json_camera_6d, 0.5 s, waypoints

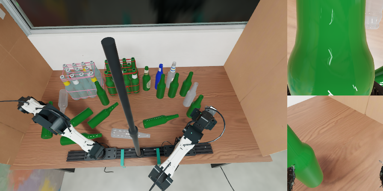R 375 114 866, 60 -34 72, 76 54 -37, 91. L -644 170 975, -9 53 84, 97 -14 19, 63. Camera 1008, -1 -55 -84
{"right": {"position": [0.375, 0.114, 0.866], "rotation": [0.264, -0.769, -0.583, 0.756, 0.540, -0.369], "gripper": 0.091}, "left": {"position": [-0.644, 0.170, 0.975], "rotation": [-0.220, -0.837, 0.502, 0.971, -0.138, 0.195], "gripper": 0.063}}

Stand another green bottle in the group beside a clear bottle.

{"right": {"position": [0.375, 0.114, 0.866], "rotation": [0.263, -0.768, -0.583, 0.757, 0.539, -0.369], "gripper": 0.091}, "left": {"position": [-0.459, 0.096, 0.919], "rotation": [0.012, -0.981, 0.191, 0.994, -0.009, -0.107], "gripper": 0.022}}
